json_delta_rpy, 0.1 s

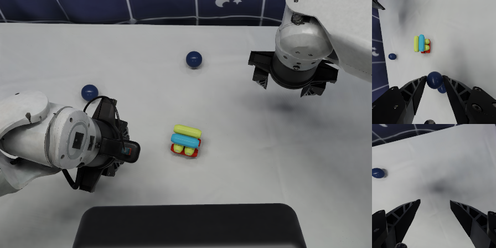R 475 -178 101, 17 -4 -99, -25 -97 0, 64. L 357 116 95, 32 -28 -91, -90 23 -38, 34. Camera -1 4 867, 47 0 -88, 1 -100 1

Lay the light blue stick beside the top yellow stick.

{"left": {"position": {"x": 5.4, "y": -17.7, "z": -1.1}, "rotation": {"roll": 1.0, "pitch": 2.6, "yaw": -1.8}, "grip": 0.00}}
